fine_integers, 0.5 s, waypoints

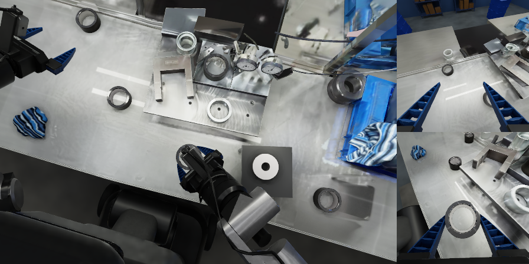R 245 -94 112, 32 58 -75, 86 -51 -2, 73. L 433 325 230, 78 -20 -59, -26 -96 -3, 101. Camera 225 -126 881, 13 4 -99, 28 -96 0
24507,-9437,11189,-22989,-12990,-8503,7270,43297,32533,23017,26904,-3754,13747,10100

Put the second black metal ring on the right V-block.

39614,-16842,16210,-26454,-7810,-10115,3167,43297,32533,23017,26904,-3754,13747,10100
